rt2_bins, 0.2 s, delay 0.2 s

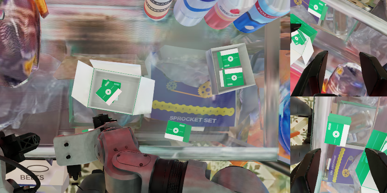R 229 52 63, -1 22 -98, 99 16 2, 56. L 220 181 131, 10 -24 -97, -36 90 -26, 43. Camera 301 3 699, 1 -5 -100, 3 -100 5

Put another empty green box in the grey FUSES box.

0 126 128 126 129 131 119 80 128 128 128 128 128 128 123
